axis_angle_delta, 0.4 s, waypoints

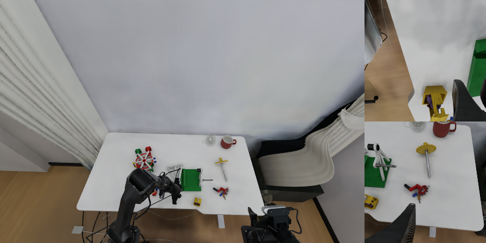R 93 -302 346, 75 5 -66, 9 -100 2, 100. L 233 56 77, 8 -35 -93, 99 -10 12, 20. Camera -63 62 1103, 66 -1 -75, 1 -100 2

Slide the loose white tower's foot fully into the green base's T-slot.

right position: 0.0 0.0 0.0
left position: 5.0 0.6 0.7; rotation: 0.46 -0.66 -0.59 32.5; gripper: 2.1
